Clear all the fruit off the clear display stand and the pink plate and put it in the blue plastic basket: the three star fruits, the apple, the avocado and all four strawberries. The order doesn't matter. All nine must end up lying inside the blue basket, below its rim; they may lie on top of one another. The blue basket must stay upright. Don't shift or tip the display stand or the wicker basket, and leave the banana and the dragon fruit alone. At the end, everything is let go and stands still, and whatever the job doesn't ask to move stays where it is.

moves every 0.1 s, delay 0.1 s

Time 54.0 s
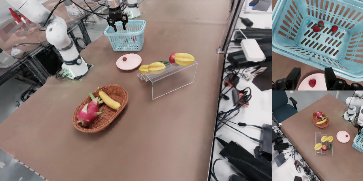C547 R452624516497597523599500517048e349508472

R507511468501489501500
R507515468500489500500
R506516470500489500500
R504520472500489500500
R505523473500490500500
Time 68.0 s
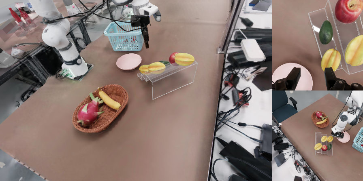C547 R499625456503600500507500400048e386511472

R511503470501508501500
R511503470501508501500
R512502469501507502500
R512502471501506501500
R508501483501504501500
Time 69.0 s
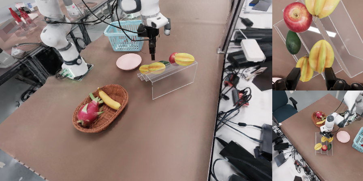C547 R507628431501600499487499401048e399517467

R504503495
R503504493
R503503495501501500500
R503502496
R503503496
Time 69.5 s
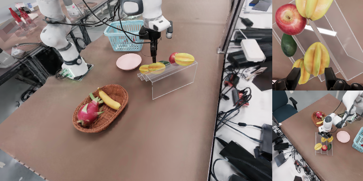C547 R509629427500600500485500401048e402519465

R503504496
R503501498
R502500500
hold
hold
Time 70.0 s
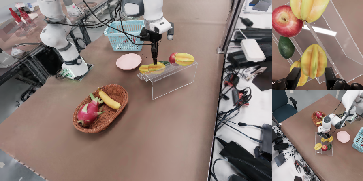C547 R509631426500600500485500401048e403520465

hold
hold
hold
hold
R501502501500501500488
R501505500500502500488
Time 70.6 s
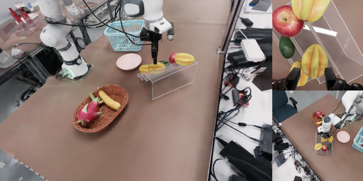C547 R509631426500600501485500401046e403520465

R502508499500503500489
R503508499
R503507500500502500500
R502507500
R502507500
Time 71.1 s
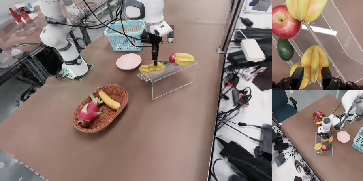C547 R510634426499600501481501402035e405521465

R501508500
R501507500
R501508500
R501508500500501499500
R501508500
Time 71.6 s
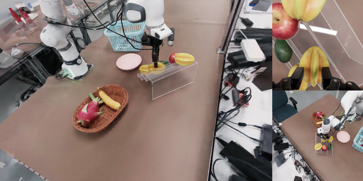C547 R510638426500600501481501402035e406522465

R500506500
R501503500
hold
hold
hold
R501499500500500500464
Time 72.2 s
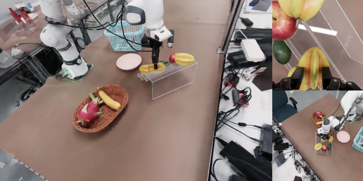C547 R510640426500600501481501402035e406522465

R501499500500500500464
R500499500500500500466
R499499500500500500473
R500499500500500500479
R499500501500500500486
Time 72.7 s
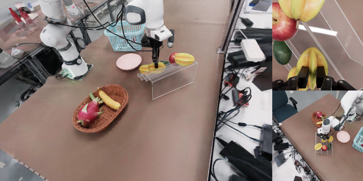C547 R510639426500600501480501402012e406522464

R499500500500500500488
R499500500500500500489
R499500500500500500489
R497490506500499500489
R494480512500498500490
R489477522499496500490
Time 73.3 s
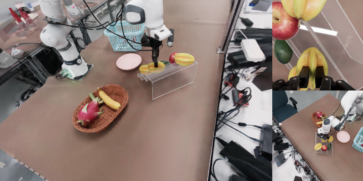C547 R509636429500600501482501402011e404520465

R486484528499494500490
R485493531499493500490
R487492530500494500490
R486489528500493500490
R485489529500492500490
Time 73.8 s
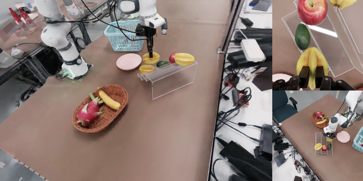C547 R502630444500600501494501400011e394514469

R485491530500492500490
R486491530500492500490
R486491529499492500490
R486491529499492499490
R486491530500491499490
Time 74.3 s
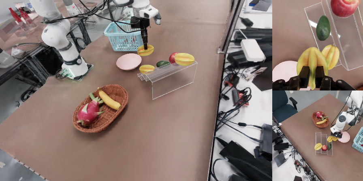C547 R494625460500600500509500400011e384510472

R486490529500491499490
R486490529500491500490
R486491530500490500490
R486491530500490500490
R486491530500491500490
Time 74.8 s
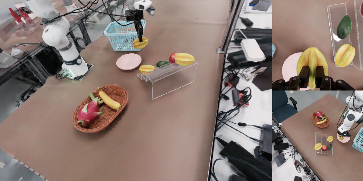C547 R487621476500600501527501404011e374508475

R486490530500490500490
R486490530500490500490
R486491529500490500490
R486491530500490500490
R486490531500490500490
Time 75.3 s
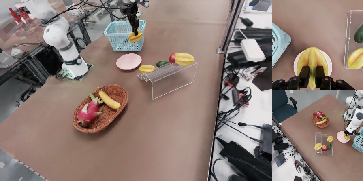C547 R480616492500600500545500411011e367507476

R486490531501490500490
R486490531501490500490
R486491530501490500490
R486491531500489500490
R486490531500489500490
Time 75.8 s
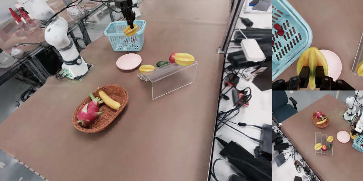C547 R472612509500600500561500421011e361507477

R486490530500490500490
R487490531501490500490
R487491531501490500490
R487492531501490500490
R486496531500491500490
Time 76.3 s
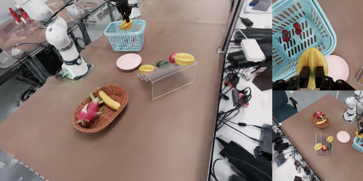C547 R465608525500600500575500434011e358507478

R486499531500491500490
R487507529500491500490
R489513528501491500490
R492522523501491500490
R493526520501491500490
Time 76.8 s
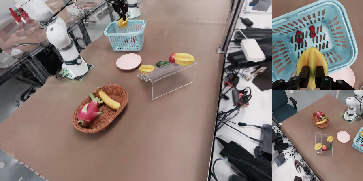C547 R457613539500600500586500448011e359507479

R496530514501491500490
R498531511501492500490
R500533507501492500490
R501533505500492499490
R501533503500492499490
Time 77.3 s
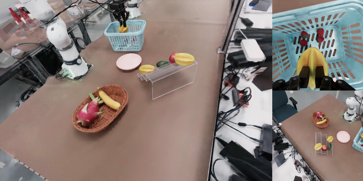C547 R455630543499600500593500462011e367508483

R501533502500493500490
R502533501501493500490
R504533501500493499490
R503519501500496499490
R502516501500497500490
